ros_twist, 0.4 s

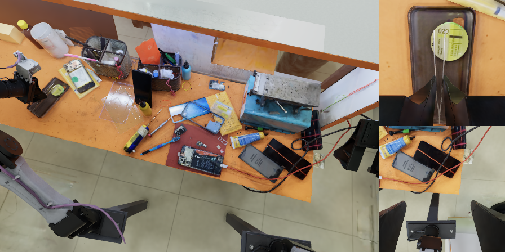R 275 -356 326, 51 0 -86, -1 -100 0, 87. L 418 627 35, 54 -21 -82, -39 -92 -2, 9. Camera 154 1 774, 28 4 -96, 15 -99 0

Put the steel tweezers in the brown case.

right_twist: {linear: {x: 0.000, y: 0.000, z: 0.000}, angular: {x: 0.00, y: 0.00, z: 0.00}}
right_gripper: {position: 0.087}
left_twist: {linear: {x: 0.000, y: -0.001, z: 0.000}, angular: {x: 0.00, y: 0.00, z: 0.00}}
left_gripper: {position: 0.000}
